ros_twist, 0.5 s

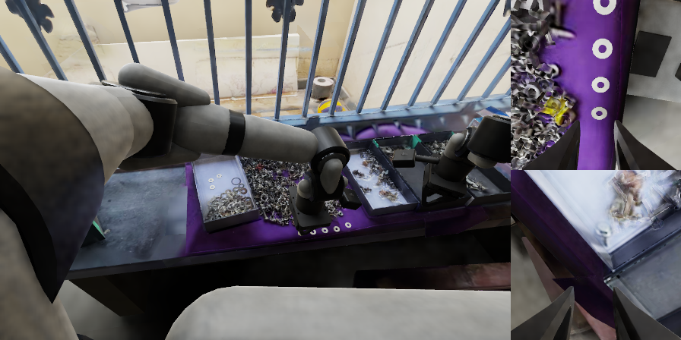R 434 -343 74, 1 0 -100, 89 -46 1, 32. L 377 -48 31, 1 0 -100, -98 -18 -1, 28. Base. Camera 62 61 549, 69 1 -72, 2 -100 1

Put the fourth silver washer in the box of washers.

right_twist: {linear: {x: 0.000, y: 0.000, z: 0.000}, angular: {x: 0.00, y: 0.00, z: 0.00}}
right_gripper: {position: 0.032}
left_twist: {linear: {x: -0.002, y: 0.001, z: -0.025}, angular: {x: 0.00, y: 0.01, z: 0.00}}
left_gripper: {position: 0.028}
cmd_vel: {linear: {x: 0.000, y: 0.000}, angular: {z: 0.000}}
